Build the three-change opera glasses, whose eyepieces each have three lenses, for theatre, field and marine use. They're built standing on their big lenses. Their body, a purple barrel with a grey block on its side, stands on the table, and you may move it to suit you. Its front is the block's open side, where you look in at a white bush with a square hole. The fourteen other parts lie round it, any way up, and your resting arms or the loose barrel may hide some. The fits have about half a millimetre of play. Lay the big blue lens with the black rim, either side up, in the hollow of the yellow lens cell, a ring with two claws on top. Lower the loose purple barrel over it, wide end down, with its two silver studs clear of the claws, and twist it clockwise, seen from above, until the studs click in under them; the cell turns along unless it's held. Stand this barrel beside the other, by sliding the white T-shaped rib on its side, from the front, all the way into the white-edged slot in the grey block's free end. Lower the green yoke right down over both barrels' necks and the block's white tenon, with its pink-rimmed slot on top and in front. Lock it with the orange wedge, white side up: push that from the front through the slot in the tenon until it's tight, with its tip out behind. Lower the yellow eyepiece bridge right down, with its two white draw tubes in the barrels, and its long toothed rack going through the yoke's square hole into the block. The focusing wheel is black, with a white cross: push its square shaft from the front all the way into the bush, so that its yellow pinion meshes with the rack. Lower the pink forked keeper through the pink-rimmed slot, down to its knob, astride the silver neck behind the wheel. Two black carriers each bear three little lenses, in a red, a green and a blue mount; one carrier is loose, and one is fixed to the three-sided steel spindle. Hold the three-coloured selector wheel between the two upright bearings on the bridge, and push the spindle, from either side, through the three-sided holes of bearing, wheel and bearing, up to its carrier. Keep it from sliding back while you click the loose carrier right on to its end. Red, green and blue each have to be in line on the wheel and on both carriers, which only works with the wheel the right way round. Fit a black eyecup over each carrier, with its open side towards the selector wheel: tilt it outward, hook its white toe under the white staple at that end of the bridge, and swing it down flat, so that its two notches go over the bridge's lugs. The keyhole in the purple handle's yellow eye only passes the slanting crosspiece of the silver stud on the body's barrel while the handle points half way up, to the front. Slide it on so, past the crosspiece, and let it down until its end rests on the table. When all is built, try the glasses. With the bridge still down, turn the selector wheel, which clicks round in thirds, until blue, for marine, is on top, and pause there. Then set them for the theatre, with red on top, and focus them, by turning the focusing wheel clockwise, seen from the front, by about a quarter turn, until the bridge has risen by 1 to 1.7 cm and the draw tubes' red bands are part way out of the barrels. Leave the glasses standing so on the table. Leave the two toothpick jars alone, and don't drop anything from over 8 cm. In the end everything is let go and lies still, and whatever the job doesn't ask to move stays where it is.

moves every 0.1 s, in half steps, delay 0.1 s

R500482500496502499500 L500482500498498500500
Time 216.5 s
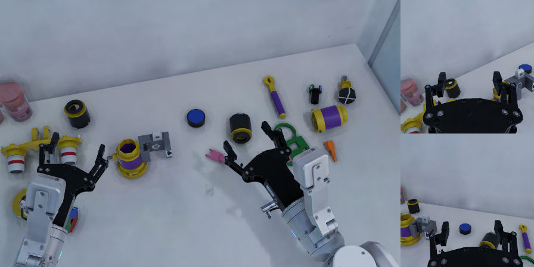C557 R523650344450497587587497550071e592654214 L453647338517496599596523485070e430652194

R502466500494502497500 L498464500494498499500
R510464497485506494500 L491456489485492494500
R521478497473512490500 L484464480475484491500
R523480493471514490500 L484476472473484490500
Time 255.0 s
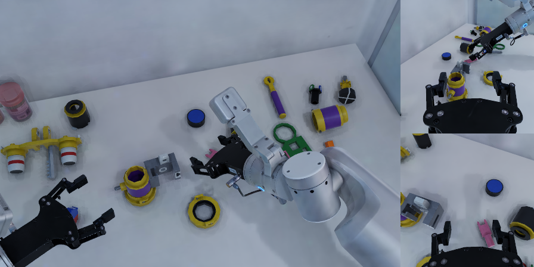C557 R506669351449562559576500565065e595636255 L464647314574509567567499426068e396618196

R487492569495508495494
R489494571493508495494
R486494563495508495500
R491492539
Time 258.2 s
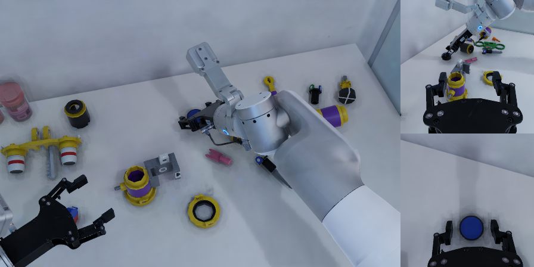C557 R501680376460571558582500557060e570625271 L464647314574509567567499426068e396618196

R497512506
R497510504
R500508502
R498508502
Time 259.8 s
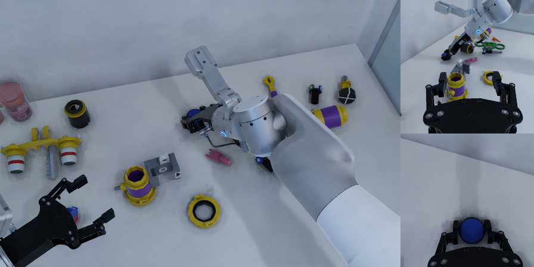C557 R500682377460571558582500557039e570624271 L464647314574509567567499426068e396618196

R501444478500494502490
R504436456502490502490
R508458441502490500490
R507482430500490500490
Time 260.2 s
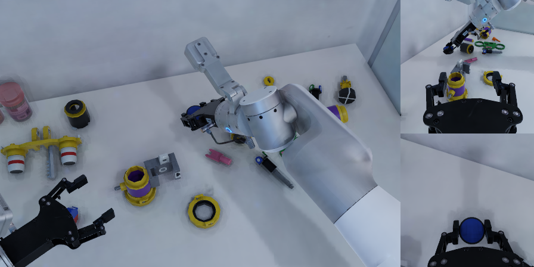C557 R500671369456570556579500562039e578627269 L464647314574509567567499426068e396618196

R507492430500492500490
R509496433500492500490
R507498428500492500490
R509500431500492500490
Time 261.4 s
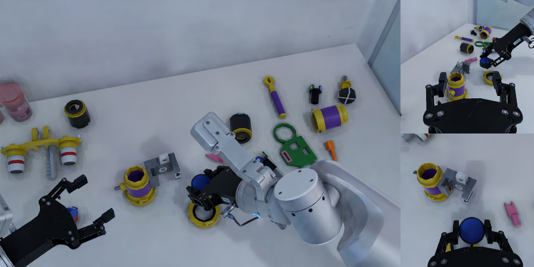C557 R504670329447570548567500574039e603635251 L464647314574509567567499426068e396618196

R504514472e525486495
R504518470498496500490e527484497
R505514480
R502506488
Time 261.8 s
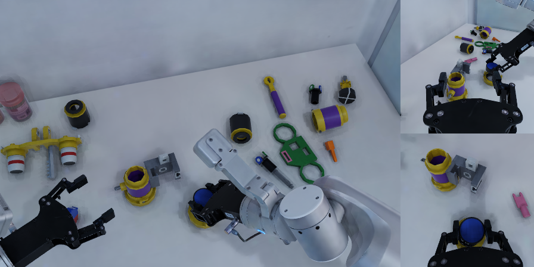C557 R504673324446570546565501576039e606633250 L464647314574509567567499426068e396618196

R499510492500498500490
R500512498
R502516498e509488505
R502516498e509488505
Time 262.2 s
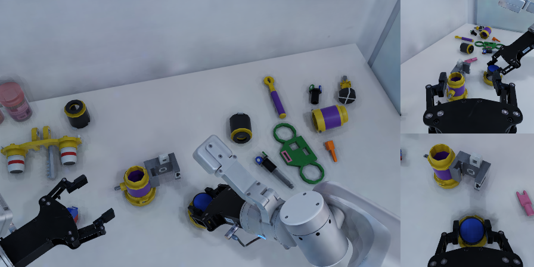C557 R504675322444570545564502576039e607633249 L464647314574509567567499426068e396618196

R506514501502498498490
R502510502
R502506500
hold
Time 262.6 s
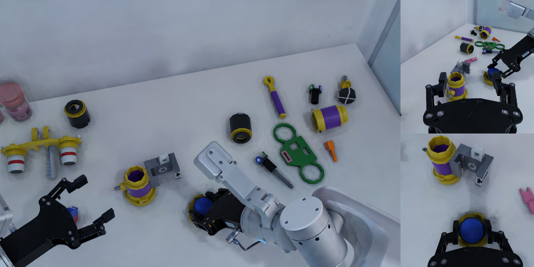C557 R504677322445570545564501577039e608632250 L464647314574509567567499426068e396618196

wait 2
R500504502499502496490
R499510504499502492490
R496506501
R496504499
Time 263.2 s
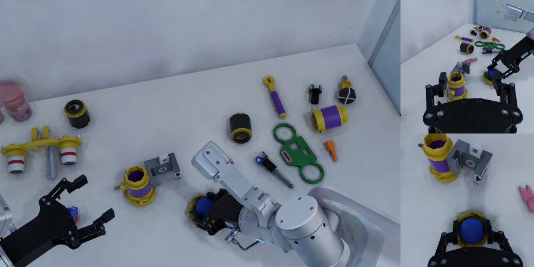C557 R505679323447572545564499577039e607632250 L464647314574509567567499426068e396618196

R498506502
R498506502
R498506500
R496506497
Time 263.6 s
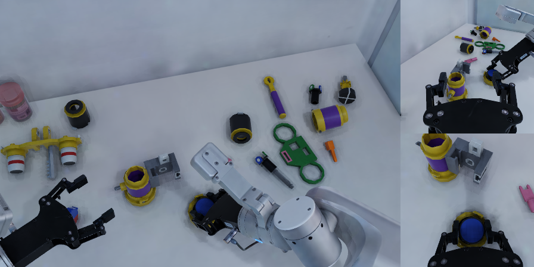C557 R505680323448572546565498576039e607632251 L464647314574509567567499426068e396618196

R498506498e503492506
R498506498e503492506
R502502502
hold
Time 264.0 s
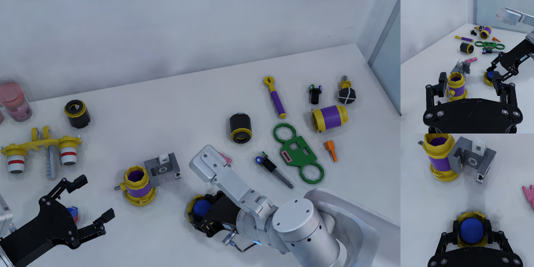C557 R504680323447572545564499577039e607631251 L464647314574509567567499426068e396618196

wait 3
R502502500500502500516
R502502500500502500516
R500502498498500500513
hold
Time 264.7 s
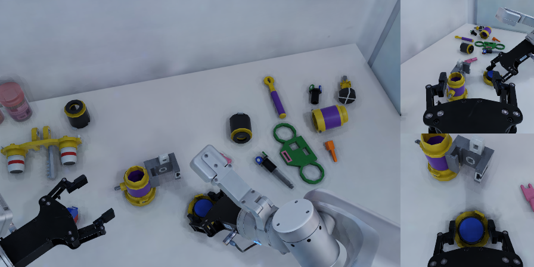C557 R505681323448572546565499576053e607631251 L464647314574509567567499426068e396618196

hold
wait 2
R503478494
R509458489
R521446495499510504500
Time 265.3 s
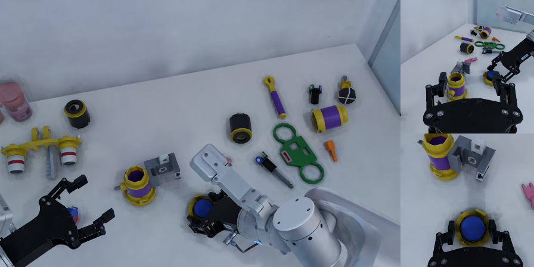C557 R506675321448572545566500575053e608632250 L464647314574509567567499426068e396618196

R530448500495520507500
R537462509491526511500
R544474520488530513500e514500484
R547486526488532513500e516496488
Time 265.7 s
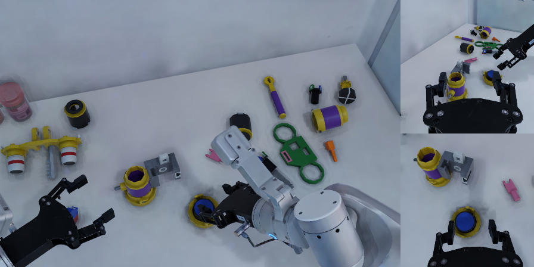C557 R513668324451572549579512561053e610633247 L464647314574509567567499426068e396618196

R552490533491532511500
R550496533489532511505
R550498533487534510505
R546498534486534512500
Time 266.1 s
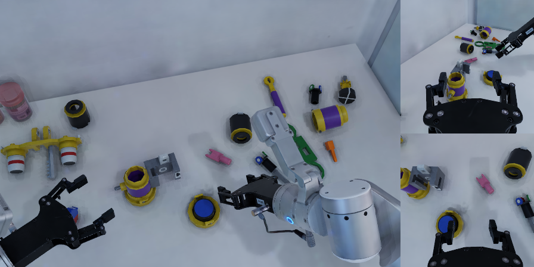C557 R522667329457573553588522541057e611633245 L464647314574509567567499426068e396618196

R544498534488532513500
R546498534488532513500
R546498532488532513500
R548500533488534513500
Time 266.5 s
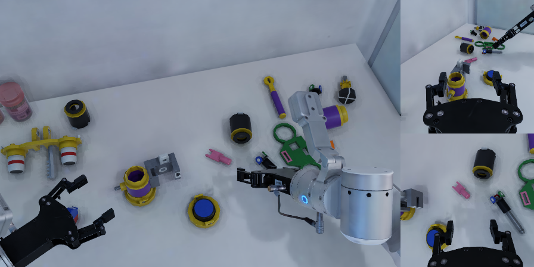C557 R531667336463574556593533518057e609636243 L464647314574509567567499426068e396618196

R546500532486534512500
R546498532486532512500
R546496536488532513500
R546496536489532511500
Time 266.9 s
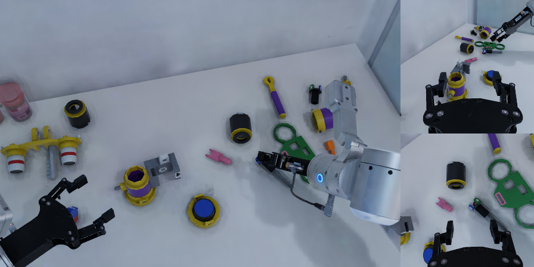C557 R541667343470577556590542491057e608636244 L464647314574509567567499426068e396618196

R544496534489532511500e500490518
R544494536488534513500e504484519
R552494537489532511500
R550494535489532511500
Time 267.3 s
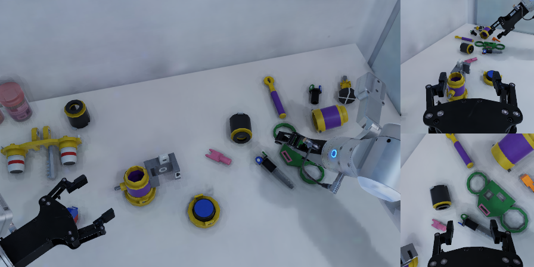C557 R550667349476580555581547467057e606635247 L464647314574509567567499426068e396618196

R548494535488534513500
R542494534488532513500e501480524
R544494534488532513500e507472527
R554494537489532509500
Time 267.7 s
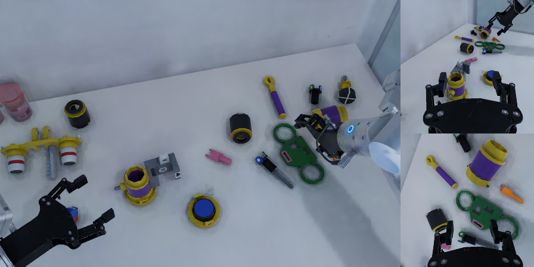C557 R558666356481583553566551444057e605633251 L464647314574509567567499426068e396618196

R552496537487534510500
R544498536486534512500
R538498535488530513500e494472529
R523498523495518507500e508474519
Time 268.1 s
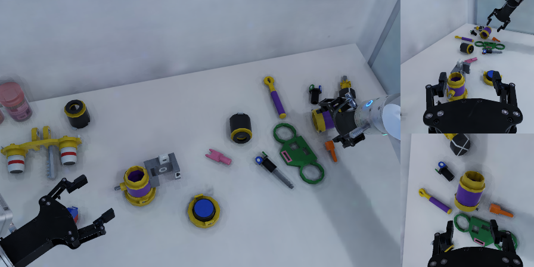C557 R567667363485587548546549426057e603630257 L464647314574509567567499426068e396618196

R527500522496516503500
R523506521493518505500
R519508521493518507500
R514504516495514505500
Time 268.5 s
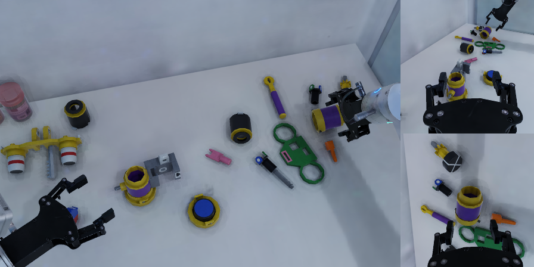C557 R572668367488588546534547419057e602626260 L464646314574509567567499426068e396618196

R508506513496510503500
R503508510498508502500e499488510
R503510510498508502500e499490508
R509510509498508502500
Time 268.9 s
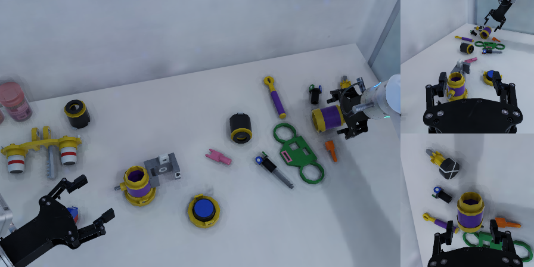C557 R573670369488589544529546416057e600625262 L464646314574509567567499426068e396618196

R507508511498508502500
R501508508
R499502506
hold
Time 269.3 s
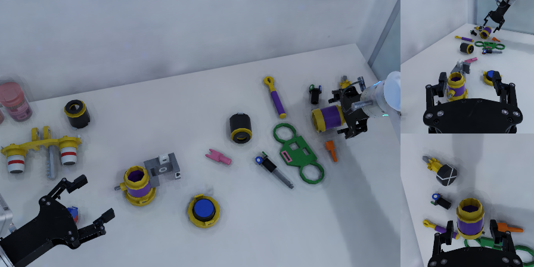C557 R574672370489589543526545414057e599624263 L464646314574509567567499426068e396618196

hold
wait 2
R495512507502500502500
R492522511503500504500
R493526509
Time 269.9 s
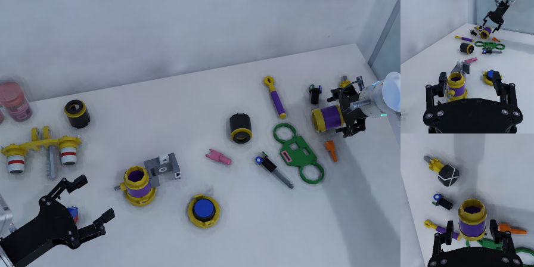C557 R573674372488588545525547415057e598625264 L464646314574509567567499426068e396618196

R497518504
R497514504
R497510508
R497508504
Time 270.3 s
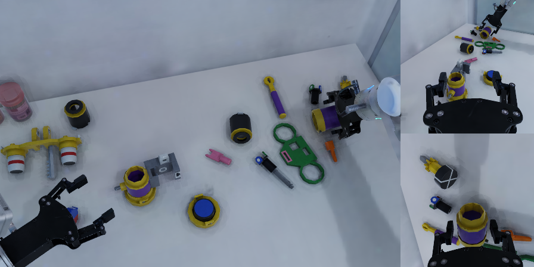C557 R572677373488588545525547415057e597625264 L464646314574509567567499426068e396618196

R497508504
R499512506
R499510504
R499508504
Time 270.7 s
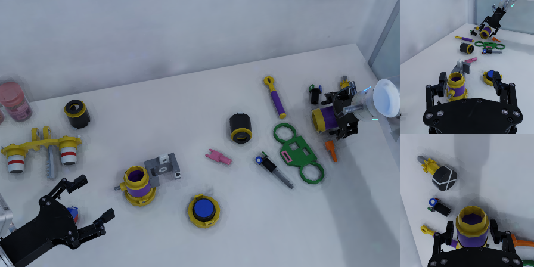C557 R572679374488588545525547415057e595625265 L464646314574509567567499426068e396618196

R497506504
R498504502502498500460
R500502502502498500460
R502502498500500500460
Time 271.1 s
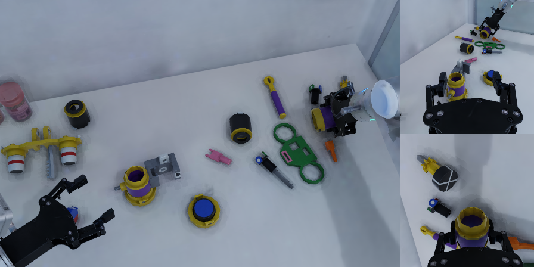C557 R571680375487588546525548416046e595625265 L464646314574509567567499426068e396618196

R502502498500500500460
R504502499500500500460
R504502499
R504502499
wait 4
R498480500502496500490
